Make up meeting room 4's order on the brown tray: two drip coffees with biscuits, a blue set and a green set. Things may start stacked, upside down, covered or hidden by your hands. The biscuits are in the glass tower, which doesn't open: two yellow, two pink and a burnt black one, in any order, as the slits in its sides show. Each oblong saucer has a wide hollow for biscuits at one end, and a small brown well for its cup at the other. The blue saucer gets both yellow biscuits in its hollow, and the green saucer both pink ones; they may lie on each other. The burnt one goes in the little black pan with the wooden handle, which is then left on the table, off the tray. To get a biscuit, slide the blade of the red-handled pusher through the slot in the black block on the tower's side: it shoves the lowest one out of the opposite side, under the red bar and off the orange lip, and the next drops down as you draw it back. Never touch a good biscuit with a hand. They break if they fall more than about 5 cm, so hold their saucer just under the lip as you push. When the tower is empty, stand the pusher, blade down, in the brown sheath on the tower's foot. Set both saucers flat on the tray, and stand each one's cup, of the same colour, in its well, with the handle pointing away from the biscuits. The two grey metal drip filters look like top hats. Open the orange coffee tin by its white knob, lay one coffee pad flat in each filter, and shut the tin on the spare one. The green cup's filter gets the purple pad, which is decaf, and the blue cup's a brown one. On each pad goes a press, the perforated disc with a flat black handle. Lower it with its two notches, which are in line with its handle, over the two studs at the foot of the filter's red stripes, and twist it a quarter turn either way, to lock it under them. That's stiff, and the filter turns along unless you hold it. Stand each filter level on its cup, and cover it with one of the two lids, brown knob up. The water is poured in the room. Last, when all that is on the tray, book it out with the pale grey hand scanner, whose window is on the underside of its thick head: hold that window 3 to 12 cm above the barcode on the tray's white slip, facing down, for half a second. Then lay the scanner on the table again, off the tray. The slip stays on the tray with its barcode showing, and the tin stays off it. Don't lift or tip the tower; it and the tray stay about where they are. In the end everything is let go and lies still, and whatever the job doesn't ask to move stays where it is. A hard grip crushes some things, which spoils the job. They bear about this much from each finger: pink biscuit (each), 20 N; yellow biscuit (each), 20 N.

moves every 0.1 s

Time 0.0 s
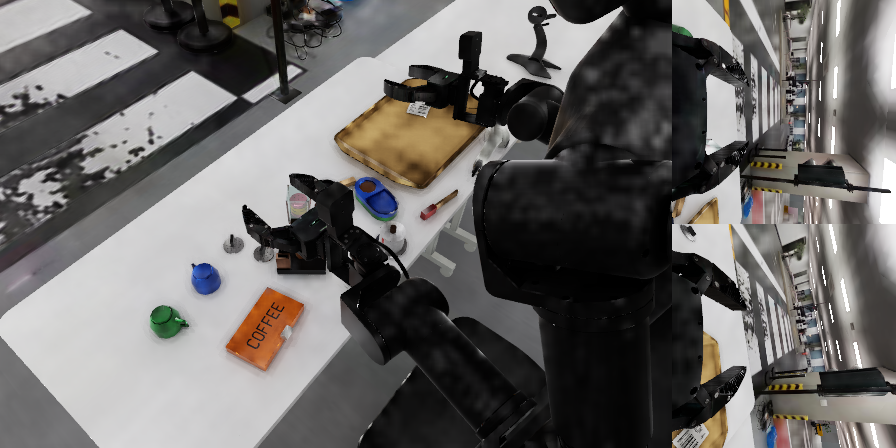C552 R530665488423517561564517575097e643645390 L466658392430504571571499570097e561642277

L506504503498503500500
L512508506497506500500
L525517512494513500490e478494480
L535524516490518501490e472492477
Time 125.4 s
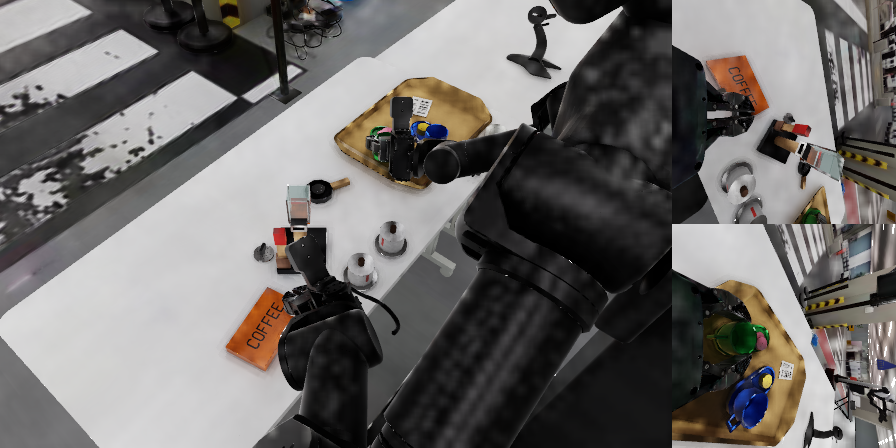C552 R534719494495553584600504504060e610645419 L481712367461574555582501558007e503614262

R499499500501499500460 L548529495500492498494
R500501499500500500460 L530526498500494499494
L519525497499497499494
L505516497
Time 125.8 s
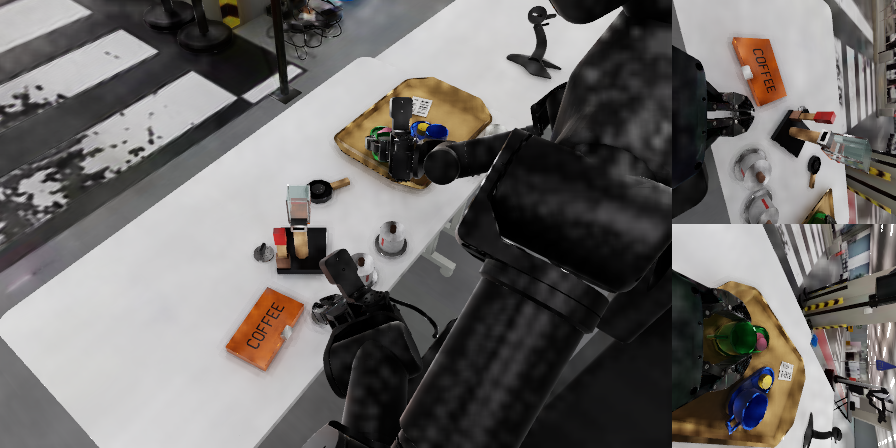C552 R534719493495553585600504504060e610645419 L492721366458574552578500563007e510623264

Re500497508 L502510498
Re500497509 L499505499500499500514
L500502500500500500514
L500501499500500500512
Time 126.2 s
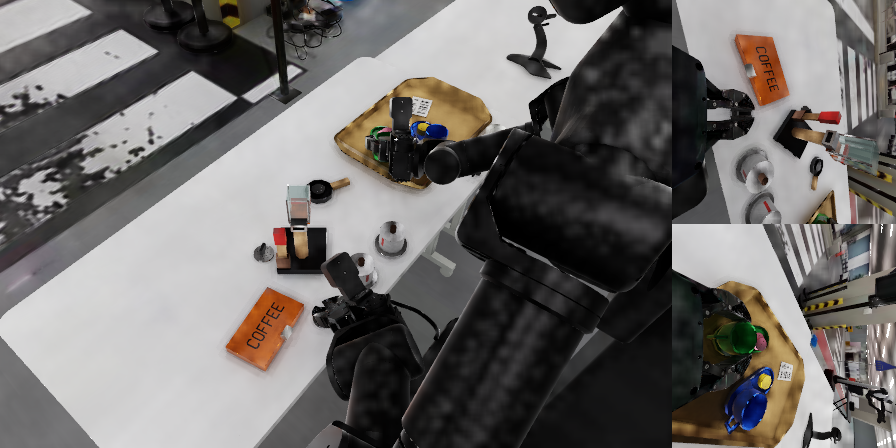C552 R534719494494553585600504504060e609645421 L493723366458574552577500564016e511624264

L499501499500500500505
hold
hold
hold
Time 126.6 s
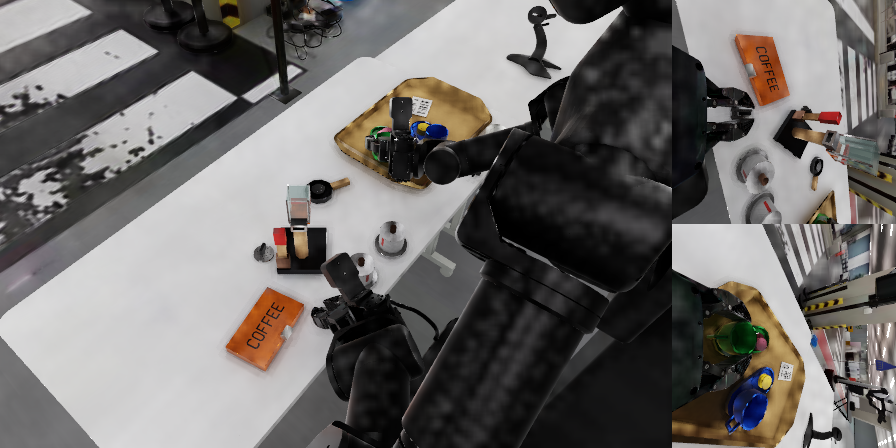C552 R534719494494553585600504504060e609644421 L493723366458574552577499564019e511624264

hold
hold
R501496499500500499490 L500499499
R502493498500500498490 L500497499
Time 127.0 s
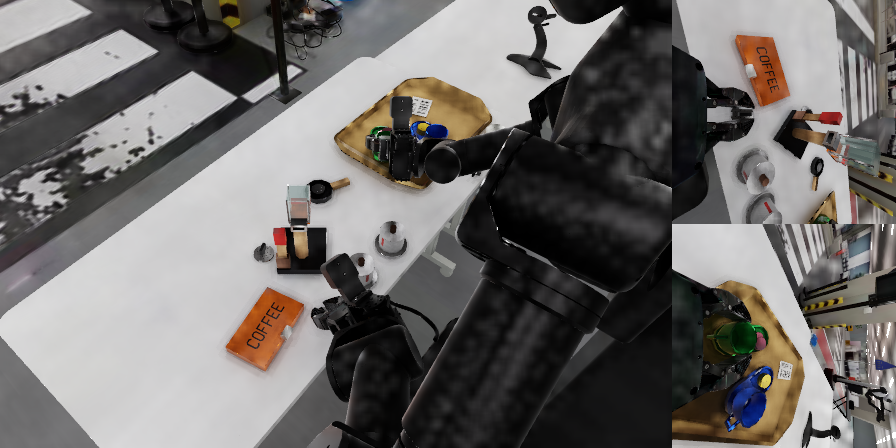C552 R534718494495553585600503503060e610644422 L493723366458574552577500564019e511624264

R500491496500499497490 L500493500
R501492495500499497490 L500490501
R500499497 L496488497497497497506
R500505498 L492486493495494494506
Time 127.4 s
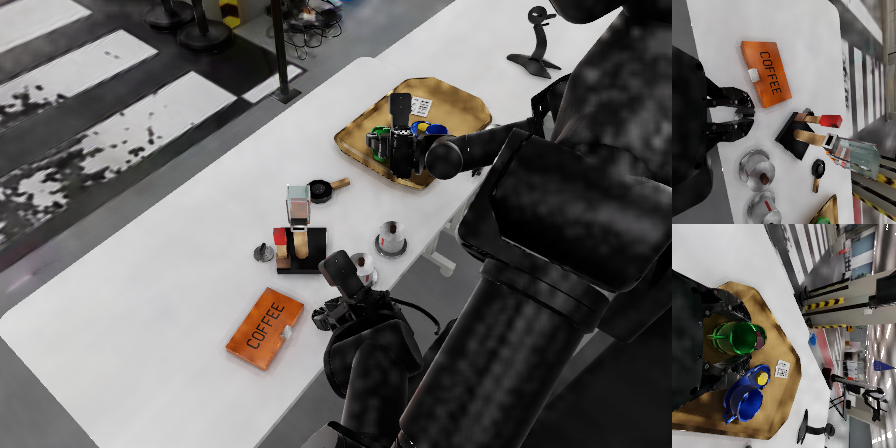C552 R535716493497553585600500504060e611644423 L493721363459578548575499566021e509621263

R500508498 L480481488491488489515
R498508498 L474481481487483485512
R498505497 L467478482487482486516
R498502495499500500490 L468481482488482485511
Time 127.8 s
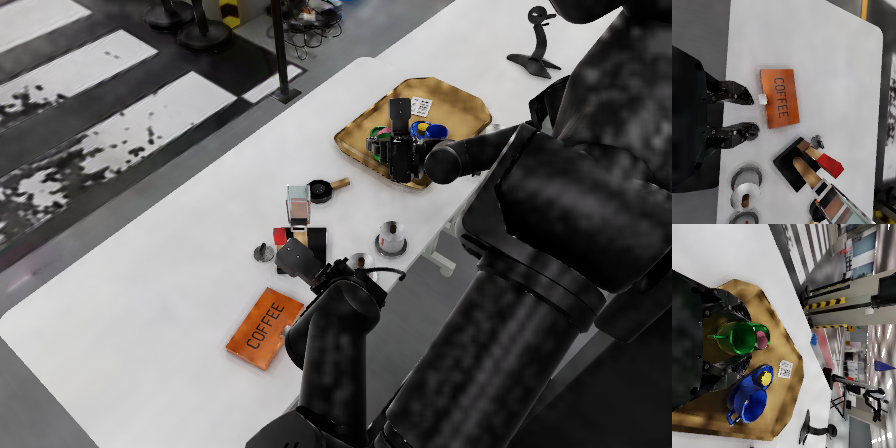C552 R535719492497553585600500504060e610644422 L487716355469592525559498581035e503617264

R499500493 L473486487491487490509
R499501492498499500490e503499504 L477490492494491495500
R500503495492499500490e507497511 L491495497497496497500
R500503501488499499490 L495497501
